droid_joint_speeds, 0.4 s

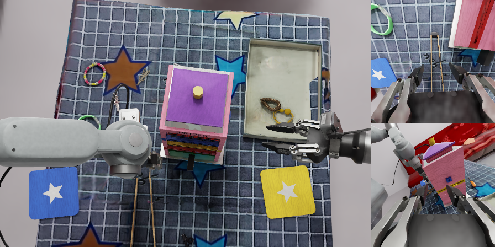R joints -12 7 -52 100 78 2 -57, 365 -167 257, 15 94 -30, 87 -27 -41, 49. L joints -25 -50 91 -116 -156 3 -61, 318 123 69, 0 0 -100, 6 -100 0, 62. Camera 137 3 1155, 27 1 -96, 4 -100 0

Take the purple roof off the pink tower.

[0.12, 0.12, 0.34, 0.06, -0.29, -0.17, 0.00, 0.50, 0.09, 0.04, -0.10, 0.00, 0.05, 0.03, -0.07, 0.39]
